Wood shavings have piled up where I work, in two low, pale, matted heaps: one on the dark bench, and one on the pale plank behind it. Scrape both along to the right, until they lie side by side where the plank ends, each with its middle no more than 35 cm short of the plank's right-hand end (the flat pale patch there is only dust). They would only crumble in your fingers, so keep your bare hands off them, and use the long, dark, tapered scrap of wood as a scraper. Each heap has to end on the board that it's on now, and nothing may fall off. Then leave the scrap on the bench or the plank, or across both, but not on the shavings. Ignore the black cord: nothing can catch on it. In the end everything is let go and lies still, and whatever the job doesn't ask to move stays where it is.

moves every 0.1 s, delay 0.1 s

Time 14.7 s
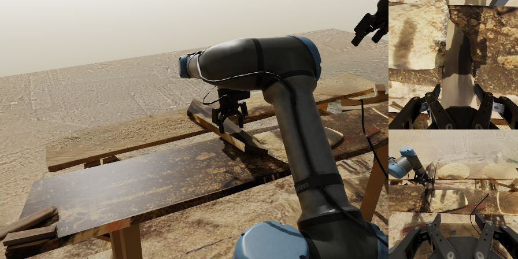C528 R628569509477588541588501547088 L537660537513597477413500450088

R446546508506499503500 L483460494
R443548508506499503500 L477468484
R441550508507500504500 L466470466502500501500
R440550508507499503500 L459467457503500501500
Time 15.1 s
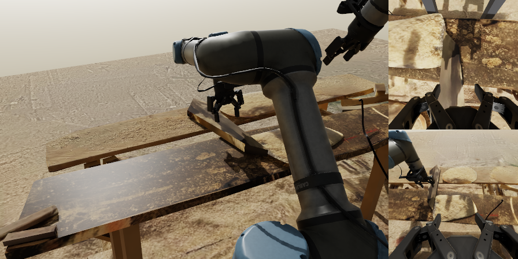C528 R608585512473584547588501548088 L531647534513597478413500450088

R441550509507499503500 L452463447503500502500
R441551509506499503500 L450463446503500502500
R441551509506500504500 L449463444503500502500
R441551508507500503500 L449463445503500502500
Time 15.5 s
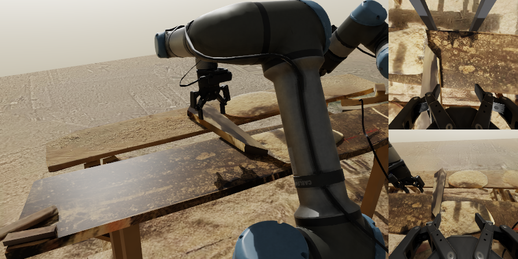C528 R586603515469578554587501549088 L514635515511598481413500450088

R442550508507499503500 L449462445503500502500
R442550508507499503500 L449463445503500502500
R442551509506499503500 L449463444503500501500
R442551509507500503500 L450463444502500501500
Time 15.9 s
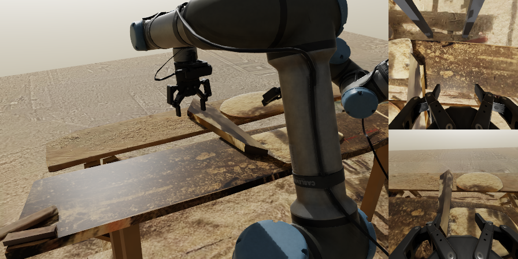C528 R564621518465572561587500550088 L496622494509598485413500451088

R449548514506500503500 L455466449502500501500
R457546517505499503500 L460470454502500502500
R468542522 L471479467
R474541524 L479484475
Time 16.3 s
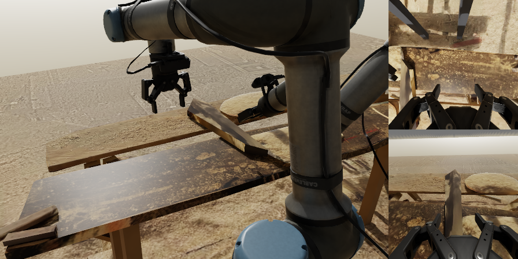C528 R546639523462566565587500550088 L480610476508599487413500451088

R483531521 L490493489
R489524517 L495496494
R495512508
R498506504
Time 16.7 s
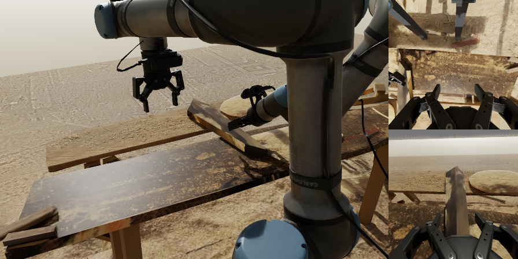C528 R540650530462565565586500550088 L476607472507599487413500451088

hold
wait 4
R494506507
R489513515
R486519521
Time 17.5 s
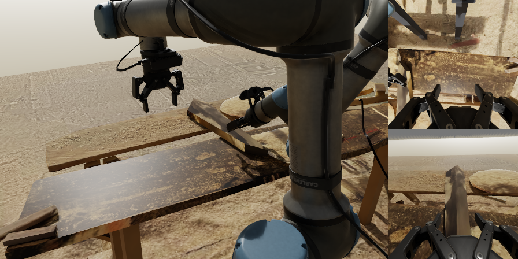C528 R539652532462565565586500550088 L476607472507599487413500451088

R488520521
R490518518
R491516515
R493513512
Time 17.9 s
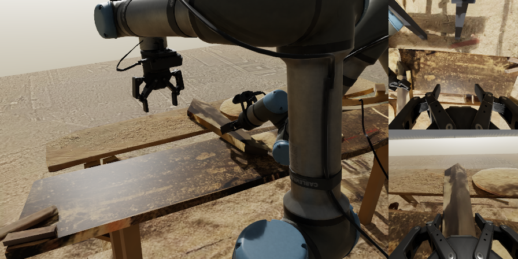C528 R534658539462565565586500550088 L476607472507599487413500451088

R493512511
R497507507
R498503503
R500500500499500500460
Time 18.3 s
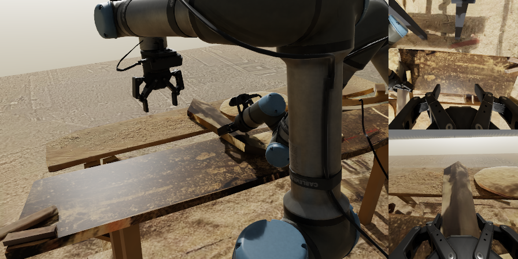C528 R532662543462565565586500550088 L476607472507599487413500451088

R500500500499500500460
R500500500500500500460
R500499500500500500460
R500499500500500500460
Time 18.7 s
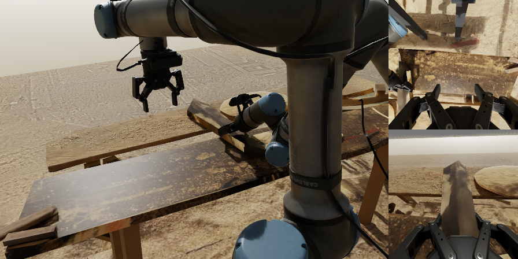C528 R532662543462566565586500551081 L476607472507599487413500451088

R500499500500500500460
hold
R509497504
R517496508
R525496512
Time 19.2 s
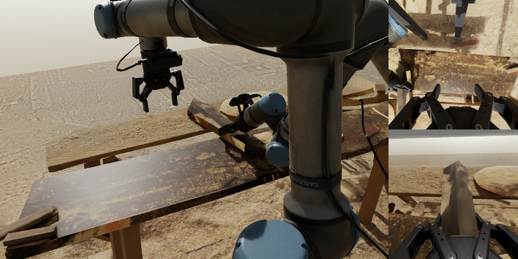C528 R534662543462566565586500551081 L476607472507599487413500451088

R525496513
R531497516
R536497518
R541497520
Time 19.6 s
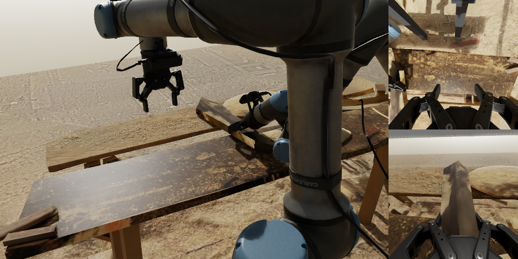C528 R544662549462566565586500551081 L476607472507599487413500451088

R542497521
R546497523
R549497524
R552497525
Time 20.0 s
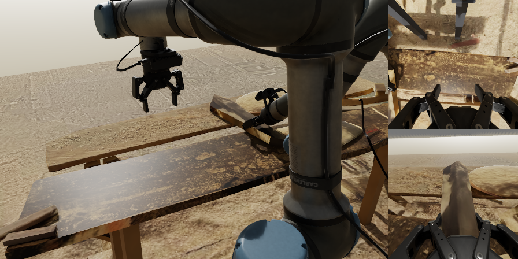C528 R560662557462566565586500551081 L476607472507599487413500451088

R553497526
R553497526
R553497526
R553497526
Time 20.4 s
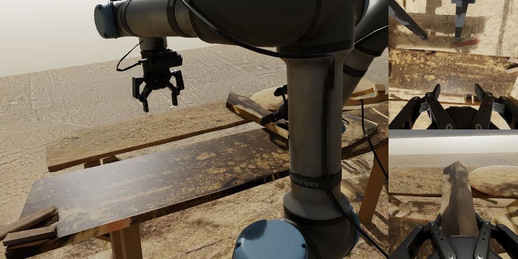C528 R579662566462566565586500551081 L476607472507599487413500451088

R554497527
R553498526
R553498526
R553500526
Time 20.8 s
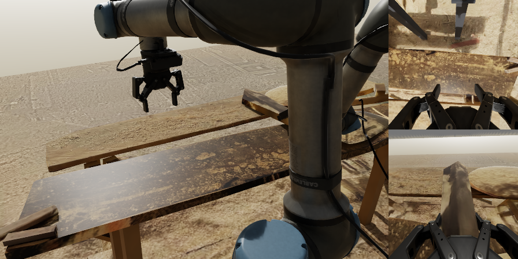C528 R599661576462566565586500551081 L476607472507599487413500451088

R553500527
R553500526
R554499526
R554500526
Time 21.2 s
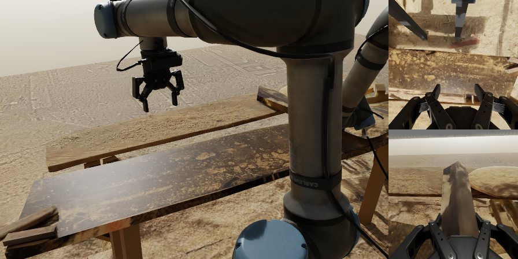C528 R619662586462566565586500551081 L476607472507599487413500451088

R553500526
R551500525
R548499524
R537499518
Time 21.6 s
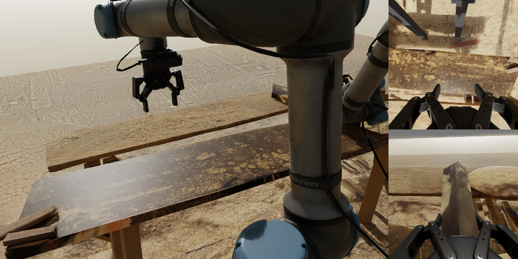C528 R638662595462566565586500551081 L476607472507599487413500451088

R527500513
R512500506
R506500503
hold
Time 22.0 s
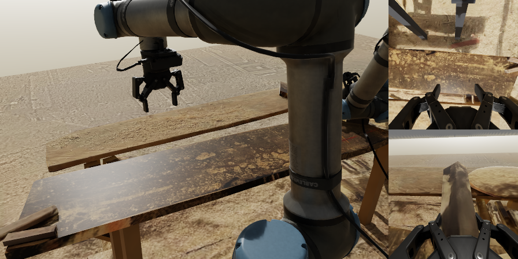C528 R647662599462566565586500551081 L476607472507599487413500451088

hold
R492500496
R483501492
R479501490500499500490
R481499492
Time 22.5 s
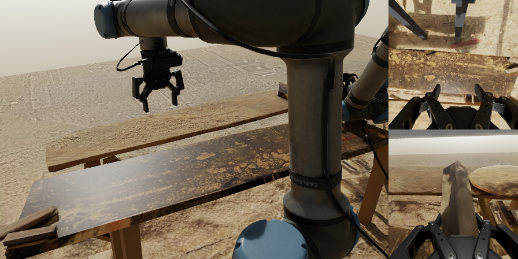C528 R643663598462566565586500551081 L476607472507599487413500451088

R489498495
R494498498
R499497500
R500497500
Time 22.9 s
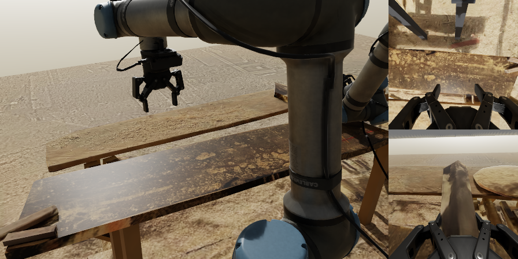C528 R640663596461566564586500551081 L476607472507599487413500451088

R500498500
R500498500
R499498500
R499498500
R500498500
R500498500
R500498500
R499498500
R499498500
R500498500501500500514
R500498500501500500507
R503487493501500500507
R507478486500500500505
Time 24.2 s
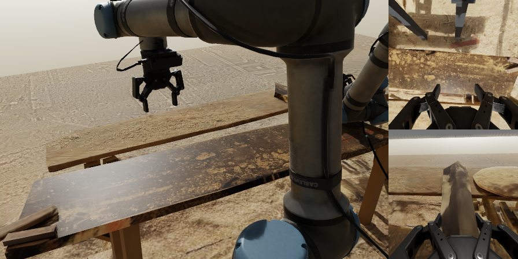C528 R640662596461565565586500551086 L476607472507599487413500451088

R511465478499500499500
R513460476497500499500
R514446474492500496500
R515437473488500493500
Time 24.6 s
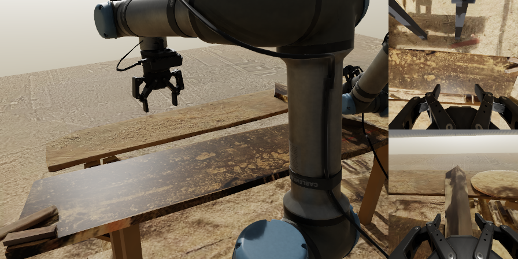C528 R644650588462568563586500551088 L476607472507599487413500451088

R514434474487500491500
R513439476488500492500
R509454483491500495500
R507466487494500496500
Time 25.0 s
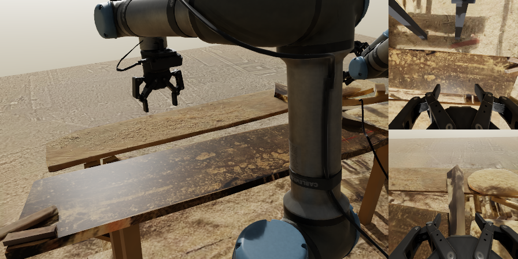C528 R649627579469580551586500551088 L476607472507599487413500451088

R503485494497500498500
R501493498
hold
hold
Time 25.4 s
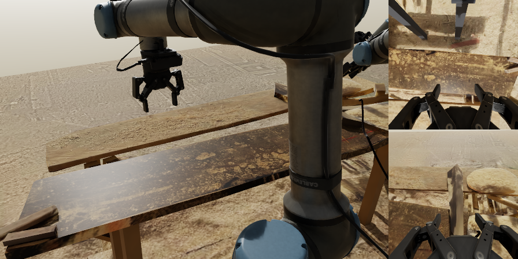C528 R650621577472583548586500551088 L476607472507599487413500451088

hold
hold
hold
hold
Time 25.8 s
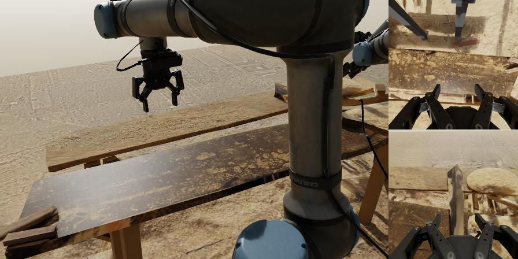C528 R650621577471583548586500551088 L476607472507599487413500451088

hold
hold
hold
hold
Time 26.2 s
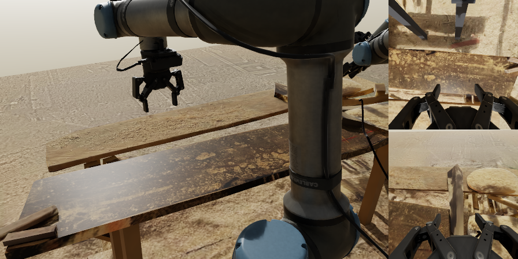C528 R650621577471583548586500551088 L476607472507599487413500451088

hold
hold
hold
hold
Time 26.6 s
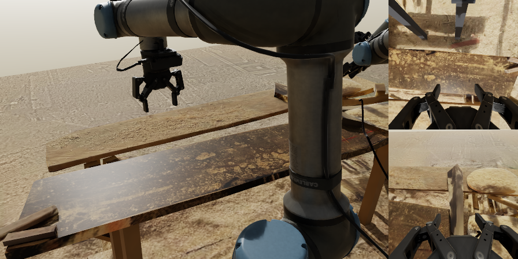C528 R650621577471583548586500551088 L476607472507599487413500451088

done
